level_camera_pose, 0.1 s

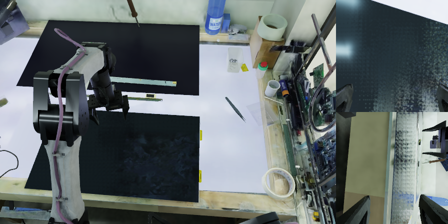R -40 773 148, -44 33 83, -5 -94 35, 50. L -188 756 469, 7 96 -28, 98 -1 22, 84. Camera 804, 0 84 55, 100 0 0
R490693287456533583495406535050 L453689367507596472598499522084

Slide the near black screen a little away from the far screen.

R488699290457527586500405530050 L452685362517594472589497545085
